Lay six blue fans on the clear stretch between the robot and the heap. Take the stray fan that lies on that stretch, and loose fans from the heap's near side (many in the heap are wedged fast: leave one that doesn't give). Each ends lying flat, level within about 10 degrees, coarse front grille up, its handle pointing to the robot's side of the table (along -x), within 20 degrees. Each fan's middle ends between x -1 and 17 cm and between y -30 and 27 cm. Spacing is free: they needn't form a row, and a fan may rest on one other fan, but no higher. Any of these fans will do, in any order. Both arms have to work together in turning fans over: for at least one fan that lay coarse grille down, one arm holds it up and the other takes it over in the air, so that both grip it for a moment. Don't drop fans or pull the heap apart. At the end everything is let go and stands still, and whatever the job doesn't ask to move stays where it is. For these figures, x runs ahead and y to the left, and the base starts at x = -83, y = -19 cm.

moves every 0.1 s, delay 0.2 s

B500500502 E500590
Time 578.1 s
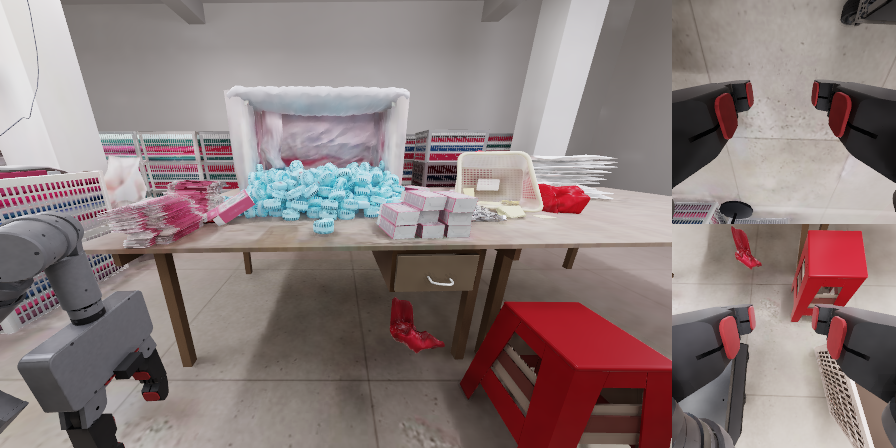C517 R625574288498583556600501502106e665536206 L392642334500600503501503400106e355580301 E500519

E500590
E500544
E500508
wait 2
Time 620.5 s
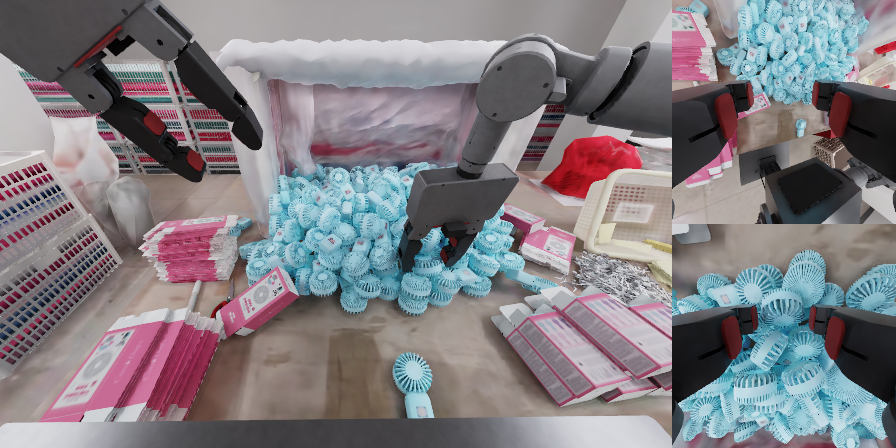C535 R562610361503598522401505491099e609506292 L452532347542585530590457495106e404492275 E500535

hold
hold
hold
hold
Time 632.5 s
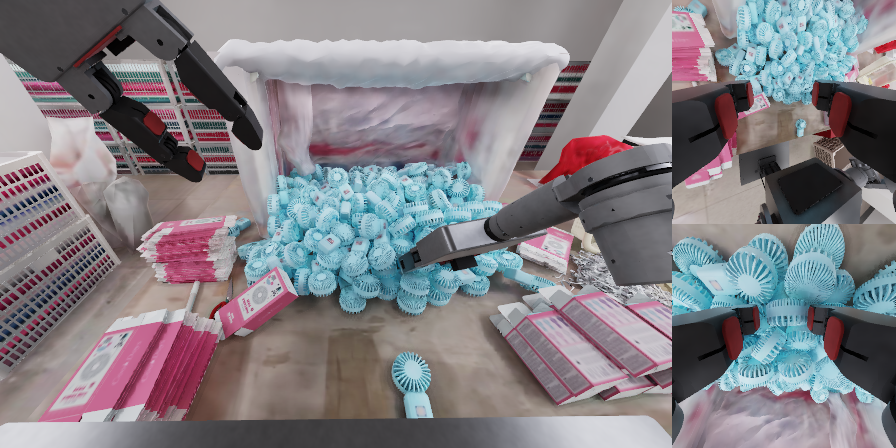C535 R561612362496582557402508482096e621493271 L452532347542585530590457495106e404492275 E500535

hold
hold
hold
hold
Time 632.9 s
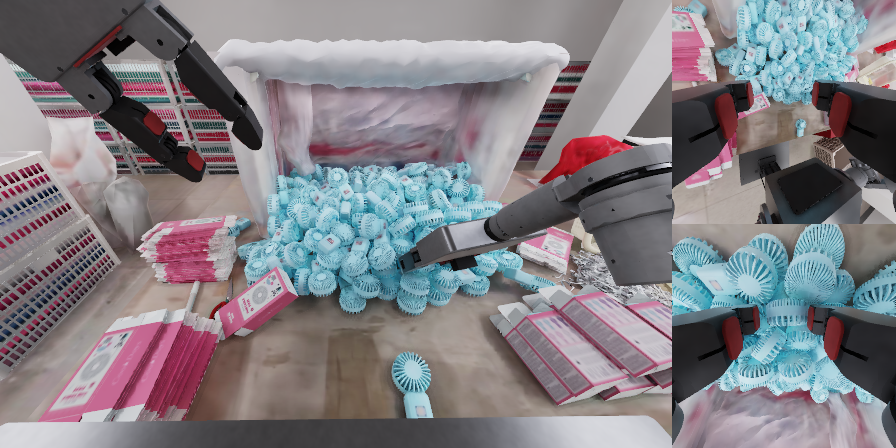C535 R561612362496582557402508482096e621493271 L452532347542585530590457495106e404492275 E500535

hold
hold
hold
hold
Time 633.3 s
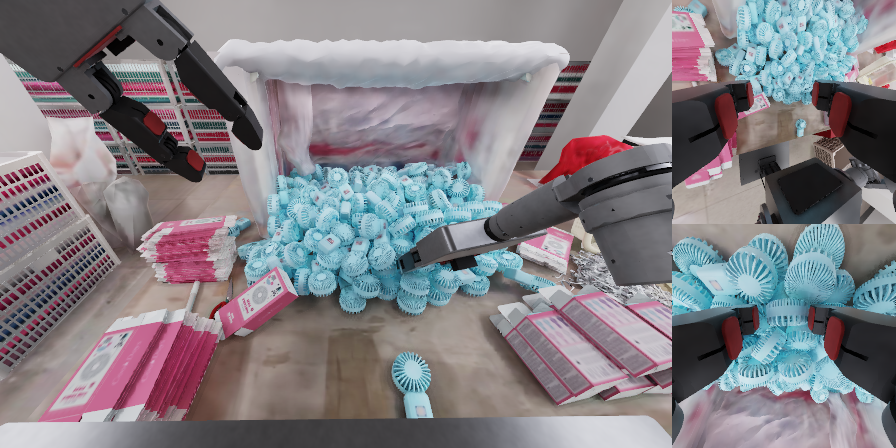C535 R561612362496582557402508482098e621493271 L452532347542585530590457495106e404492275 E500535

hold
hold
hold
hold
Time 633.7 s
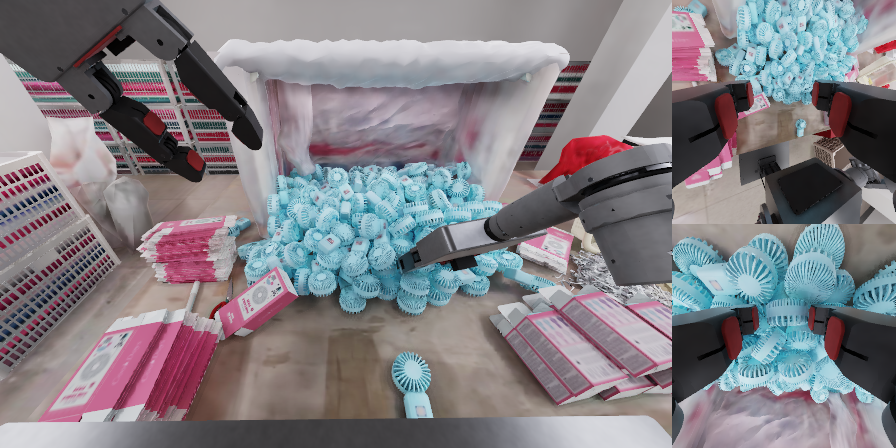C535 R561612362496582557402508482098e621493271 L452532347542585530590457495106e404492275 E500535

hold
hold
hold
hold
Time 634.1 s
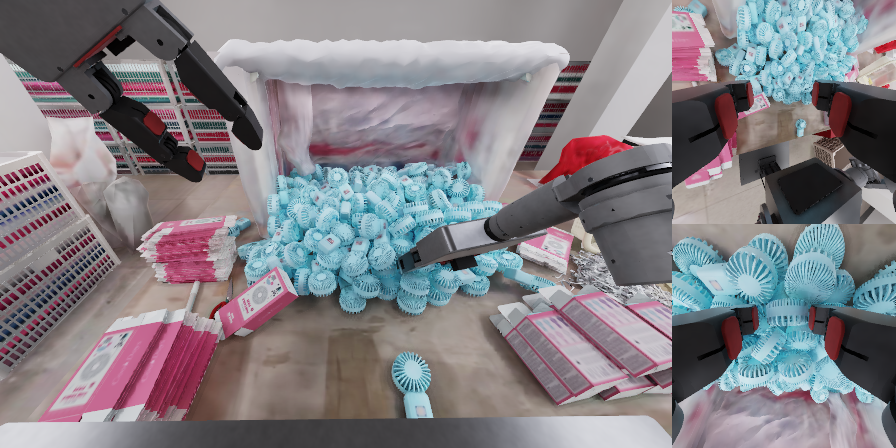C535 R561612362496582557402508482099e621493271 L452532347542585530590457495106e404492275 E500535

hold
hold
hold
hold
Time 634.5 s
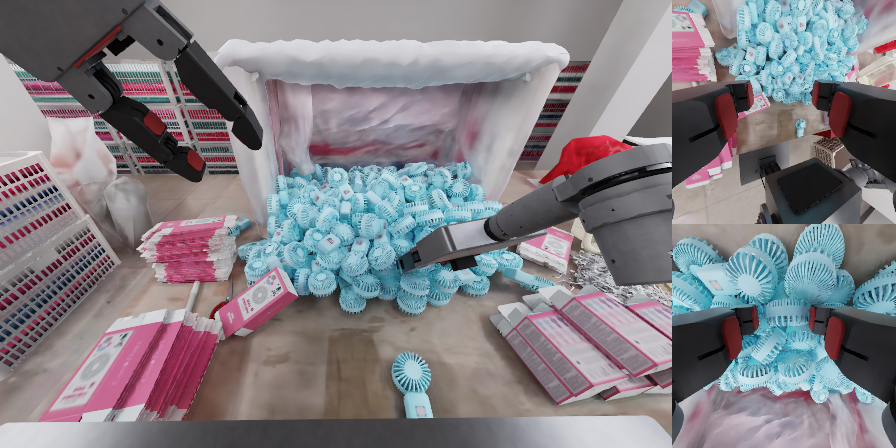C535 R561612362496582557402508482098e621493271 L452532347542585530590457495106e404492275 E500535

hold
hold
hold
hold
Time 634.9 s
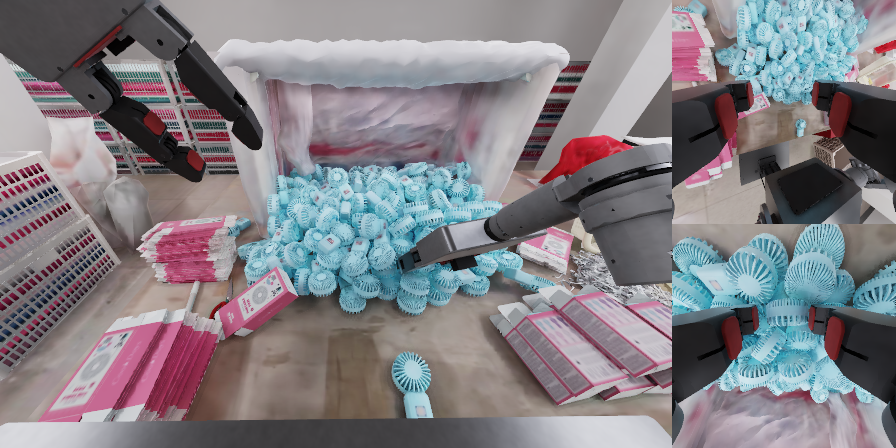C535 R561612362496582557402508482096e621493271 L452532347542585530590457495106e404492275 E500535

hold
hold
hold
hold
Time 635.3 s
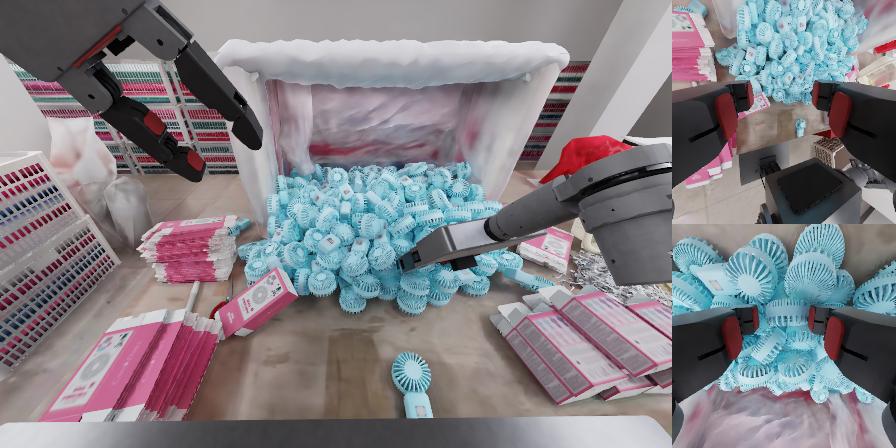C535 R561612362496582557402508482095e621493271 L452532347542585530590457495106e404492275 E500535

hold
hold
hold
R497500499500500500488
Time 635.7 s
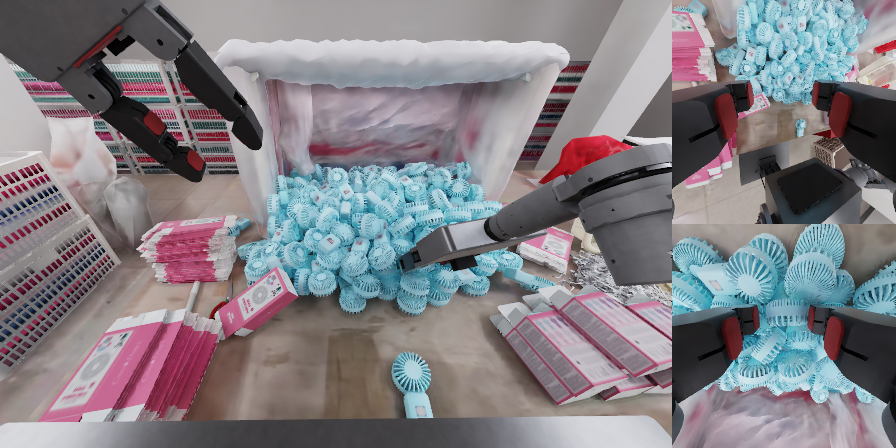C535 R561612362496582557402508482095e621493271 L452532347542585530590457495106e404492275 E500535

R495501499500500500485
R498501499500500500460
R499500500500500500460
R499500500500500500460
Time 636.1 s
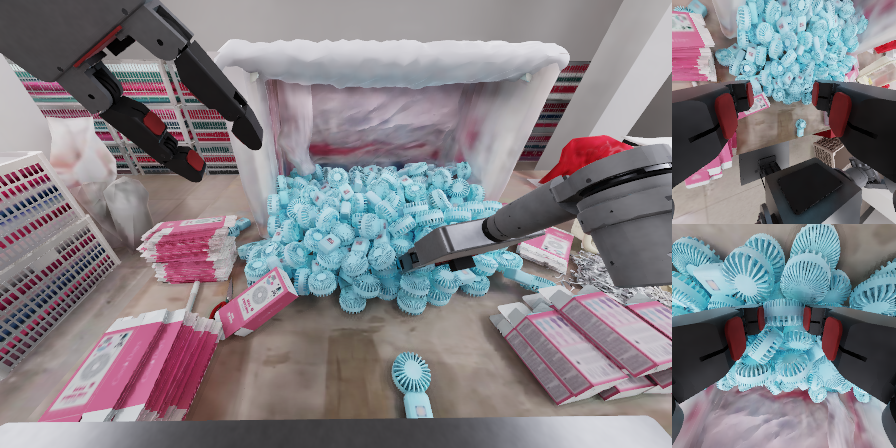C535 R560612362496582557402508482073e620493271 L452532347542585530590457495106e404492275 E500535

R500500500500500500460
R500500500500500500465
R500500500500500500465
R501500500500500500465
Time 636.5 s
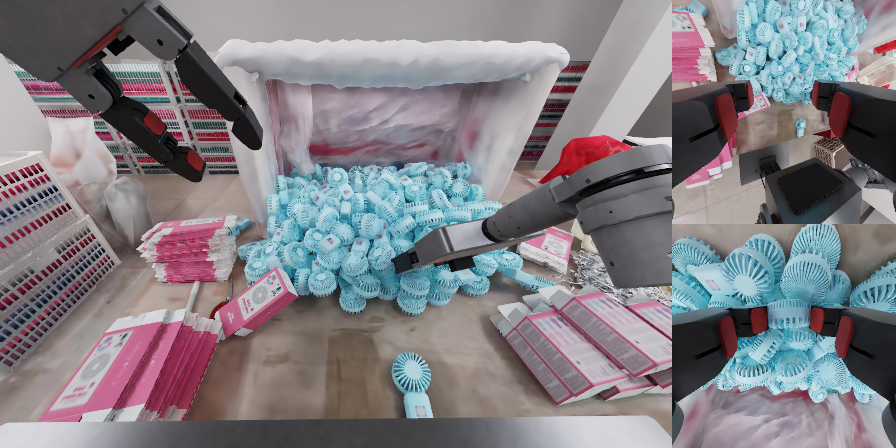C535 R560612362496582557402508482044e620492271 L452532347542585530590457495106e404492275 E500535

R502495496
R503490491
R506483483
R508479477e510491470
R505476481e506492472
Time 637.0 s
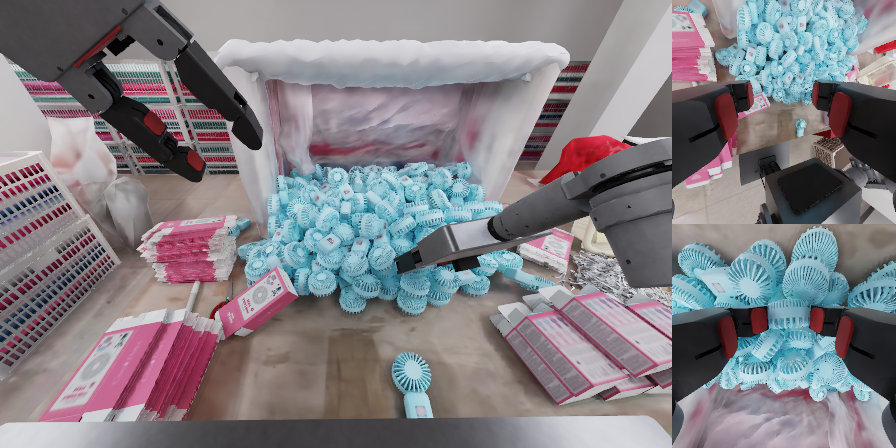C535 R561609359496582557402508482044e621492268 L452532347542585530590457496106e404492275 E500535

R501474486
R501473488
R500474488
R500486493
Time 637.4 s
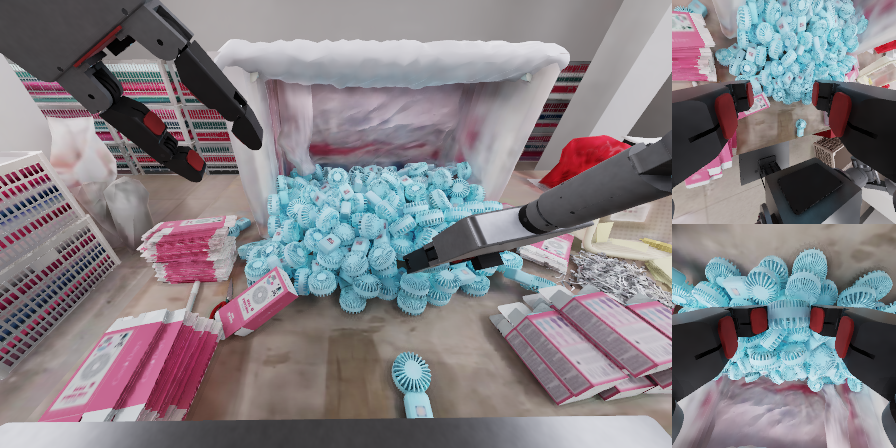C535 R563599351496582557402508482044e625489258 L452532347542585530590457495106e404492275 E500535

R501497498
hold
hold
hold
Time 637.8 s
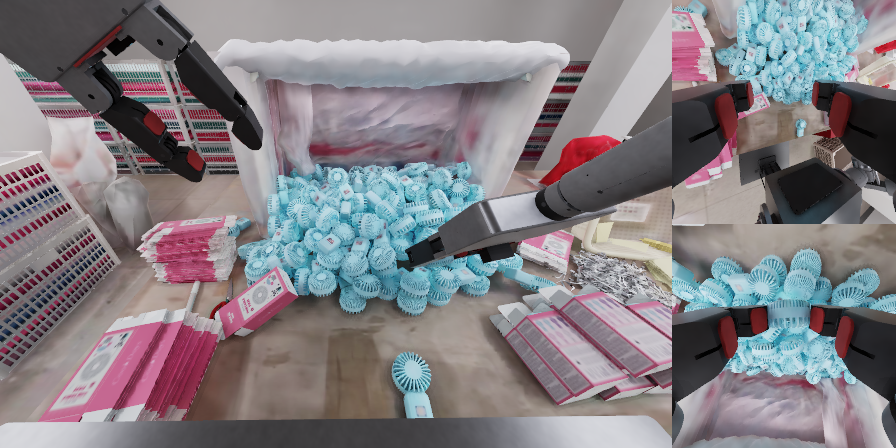C535 R562593349496582557402508482044e626489255 L452532347542585530590457495106e404492275 E500535

R496496494498498499490e500500500
R485486478495492498490e502501500
R477481463492487498490e506502499
R480484466493488499490e505502499
R491493483496495500490e502501500
R498499496
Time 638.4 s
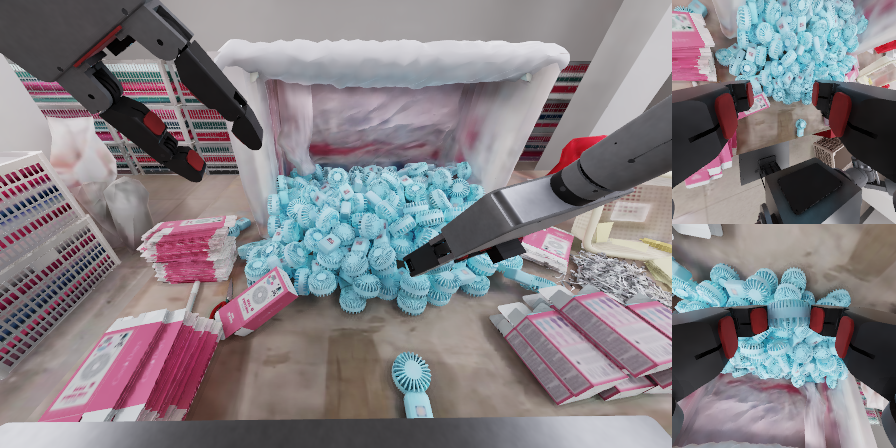C535 R556588339491586550405508468044e627489255 L452532347542585530590457495106e404492275 E500535

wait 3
R499501499500499500490e501501501
R496504497498497500490e502502504
R492507494496493500490e503504510
R488511490495490500490e505507515
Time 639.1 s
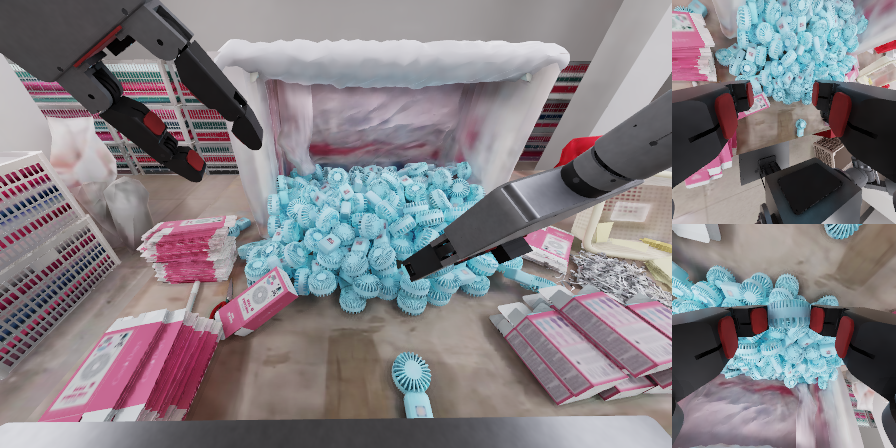C535 R554587336489588547407508465044e628490256 L452532347542585530590457495106e404492275 E500535

R484514487494487500490e506509519
R481515485492484501490e507512523
R479515483492483502490e509515525
R478515480491481503490e510518527
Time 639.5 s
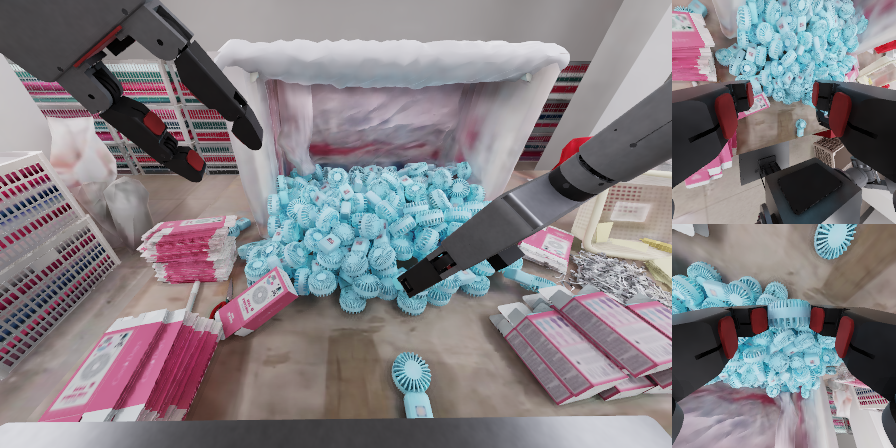C535 R548592332482591537414504449044e630493262 L452532347542585530590457495106e404492275 E500535

R478513479491479504490e510520527
R477512479492478505490e511523527
R477510479493479507490e512526526
R479509479493479509490e513528525
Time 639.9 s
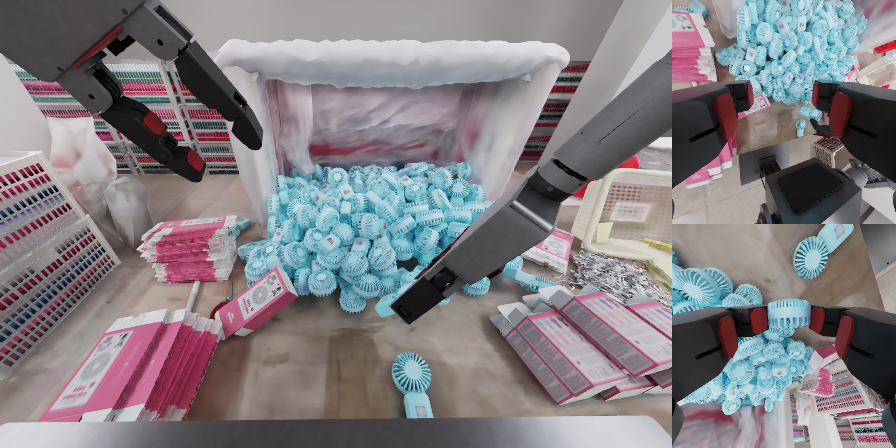C535 R539597323469593519433493426044e635501273 L452532347542585530590457495106e404492275 E500535

R481505481494479510490e513529523
R482503483495480511490e511530521
R484501485497481512490e511530518
R486501487498483512490e511530516
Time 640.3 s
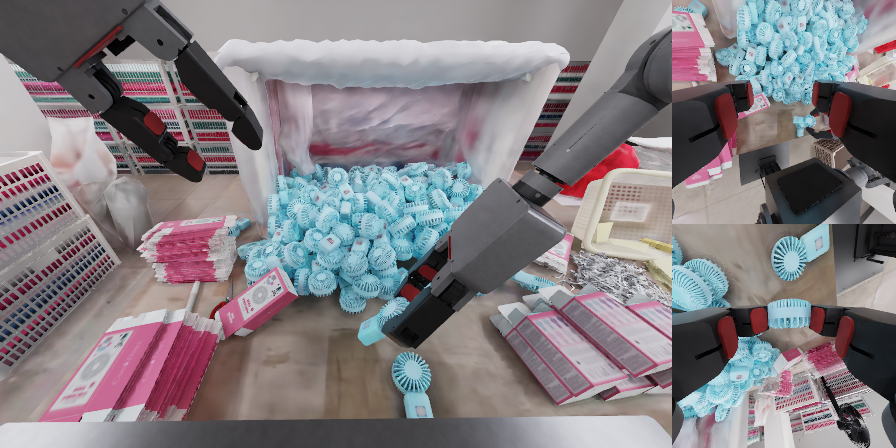C535 R530600315454589498462479410044e640512284 L452532347542585530590457495106e404492275 E500535

R488500490498485512490e509529514
R490498493499487512490e508527511
R493498495500488511490e508525509
R495498497500490510490e507523507
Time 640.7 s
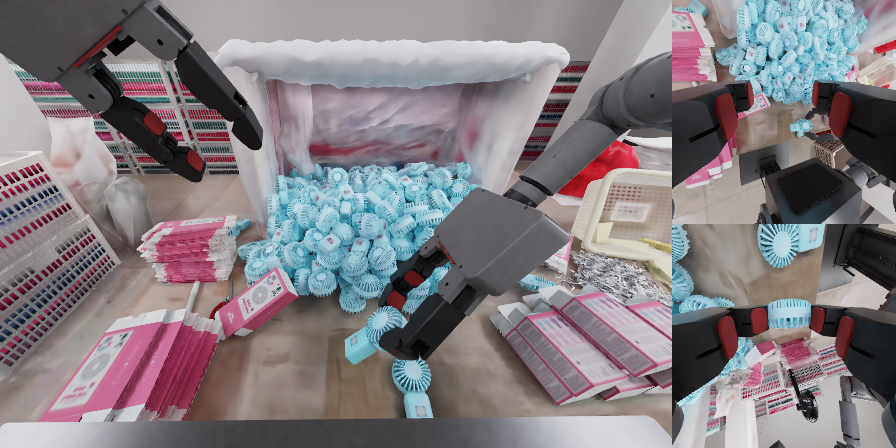C535 R524600310441579483490472405044e644525290 L452532347542585530590457495106e404492275 E500535

R496498498500493509490e507519504
R497499499501495508490e506516502
R498499500501496506490e504511501
R499500500500498503490e501506502
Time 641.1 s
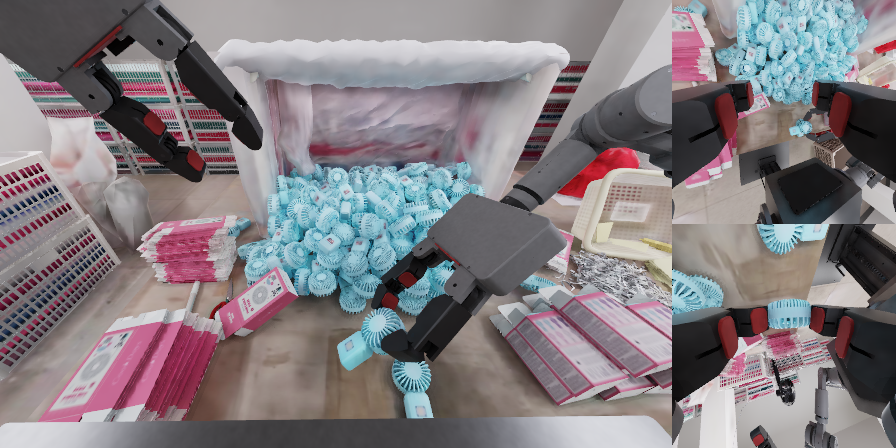C535 R522599309434570475507472404044e647533293 L452532347542585530590457495106e404492275 E500535

Re500502501
hold
hold
hold
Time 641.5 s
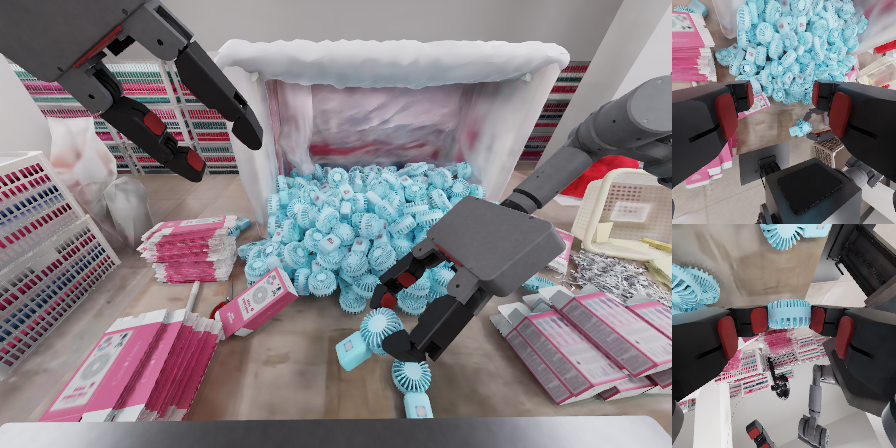C535 R522599309431568473511473404044e648536293 L452532347542585530590457495106e404493276 E500535

hold
L504506499500503501500e500501502
L515523498498510504500e501505507
L529544494497519507500e502510514
L542562486496528508500e501514518
L550572475497536508500e498517522
L555577462498543507500e500522525
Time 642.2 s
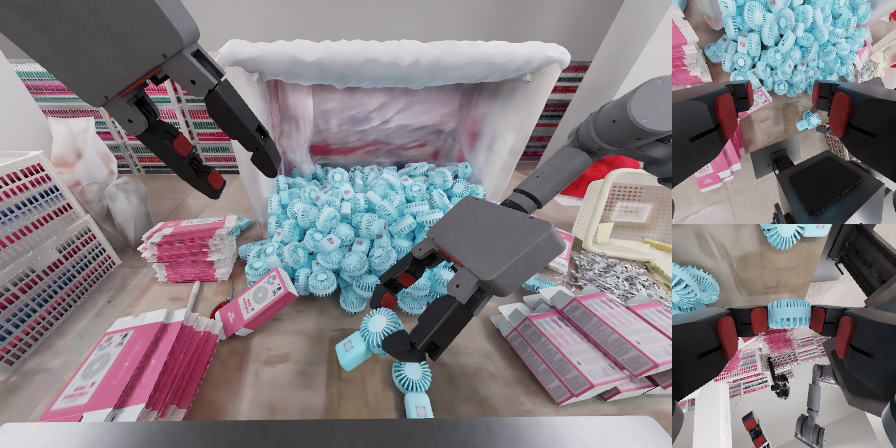C535 R522599309431568473511473404045e648536293 L461545344541589519590463478106e405496280 E500535

L555574453500545504500e504524526
L554565444502545500500e501524524
L548552441503543497500e502524522
L540539444503537495500e504523519
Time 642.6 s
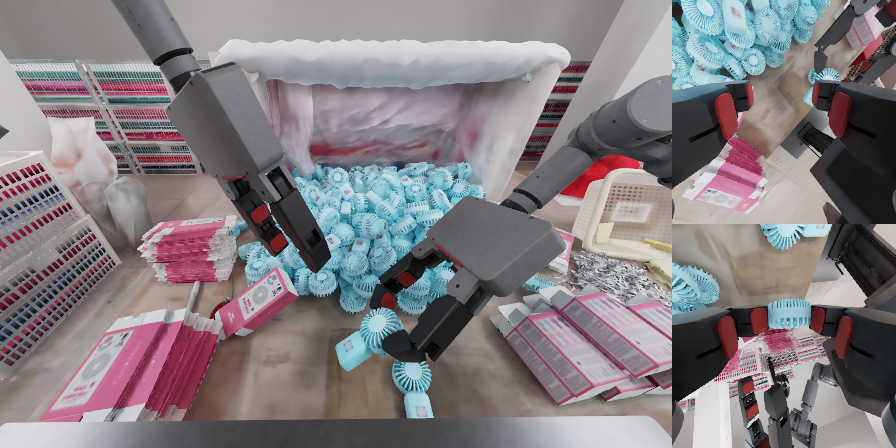C535 R522599309431568473511473404045e648536293 L484576327536593492562470428106e406504289 E500535

L531524455502528494500e503518514
L517514472501517496500e502511508
L506505490501506499500e500504503
L501501498
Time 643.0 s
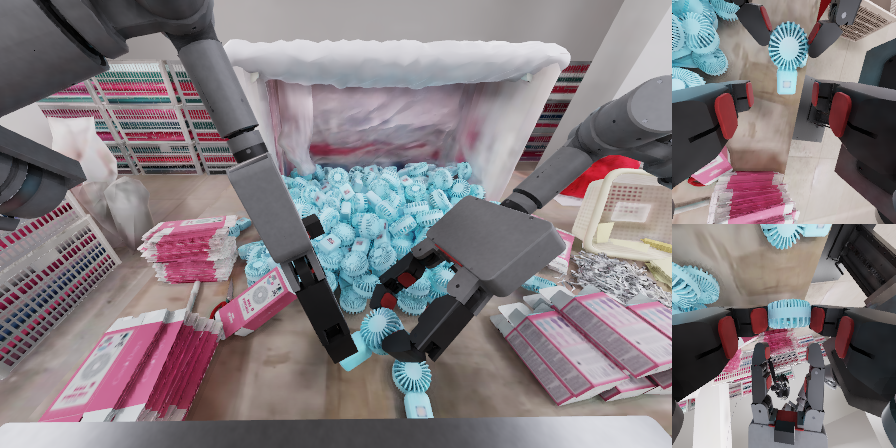C535 R522599309431568473511473404045e648536293 L499591306535591478518471406106e406512296 E500535

hold
hold
hold
L507514498499499502500e511504501
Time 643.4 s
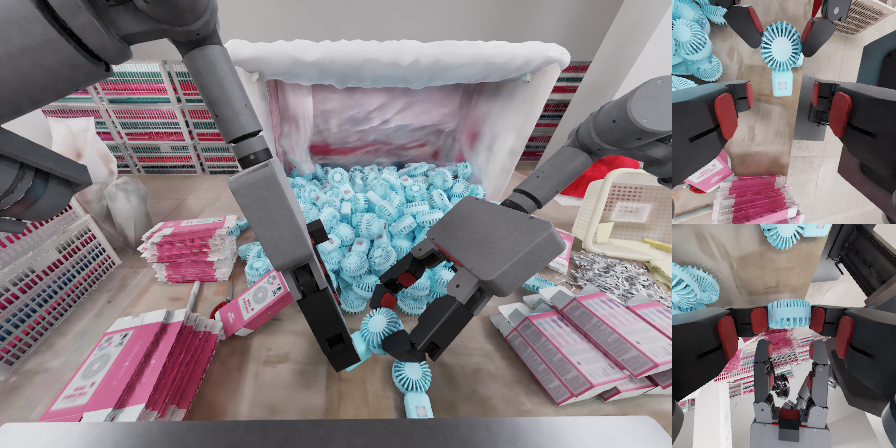C535 R522599309431568473511473404045e648536293 L500591304535591478515471405106e408513297 E500535

L520539492498499507500e533511502
L521544489498499508500e538514501
L511522493499500504500e518507500
L502505499
hold
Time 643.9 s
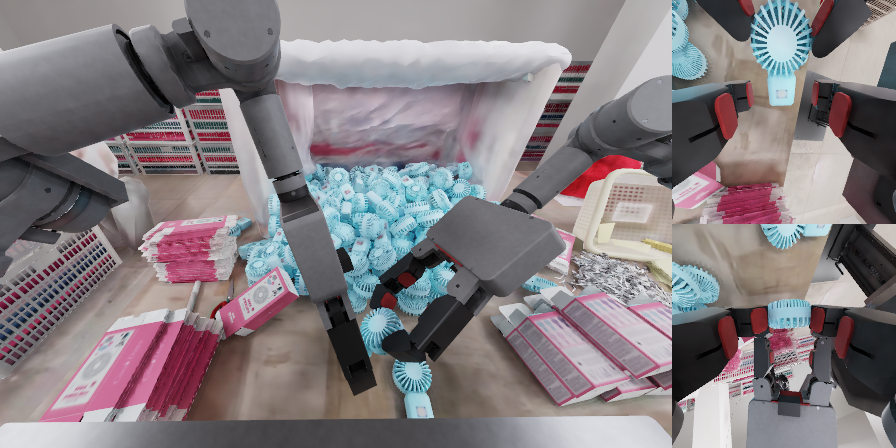C535 R522599309431568473511473404045e648536293 L507604301528593476518470406106e417517298 E500535

hold
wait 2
L500500500500500500460
L500500500500500500460
L500500500500500500460
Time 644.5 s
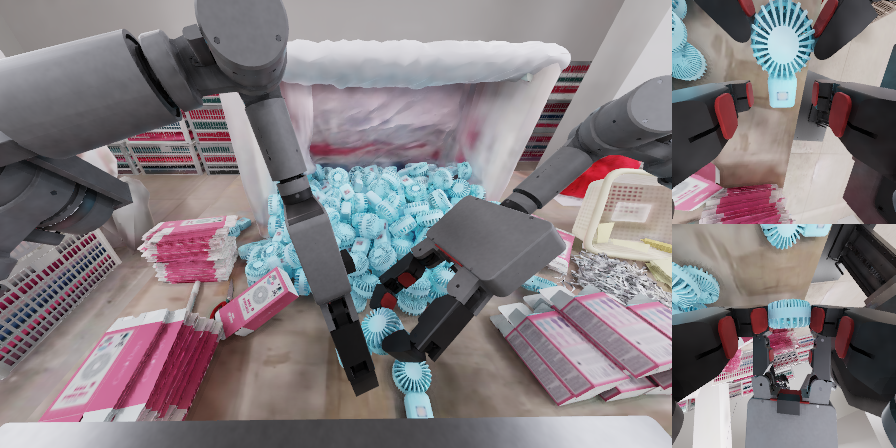C535 R522599309431568473511473404045e648536293 L507605301528593476518470406082e418517298 E500535

L500500500500500500460
L500500500500500500466
L500500500500500500483
L500500500500500500485
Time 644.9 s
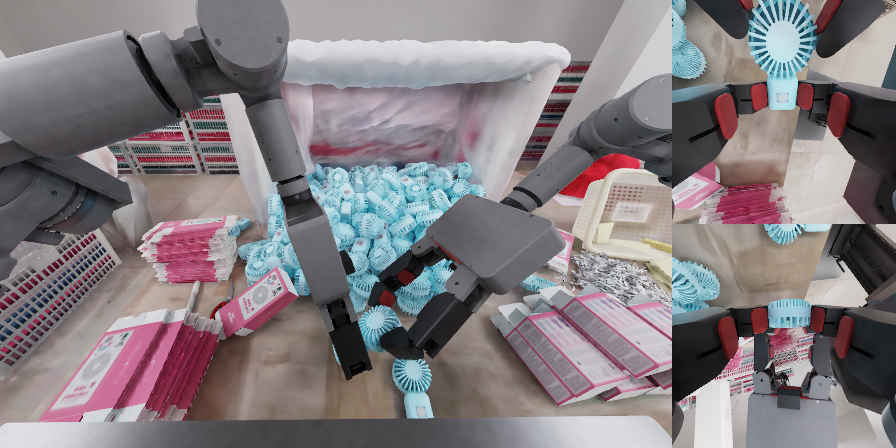C535 R521597309430567474510473404044e648536293 L507605301527593476518470406025e418517298 E500535

L500500500500500500485
L500500500500500500485
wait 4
R500500500500500500540
R500500500500500500540
R500500500500500500540
R500499500500500500527
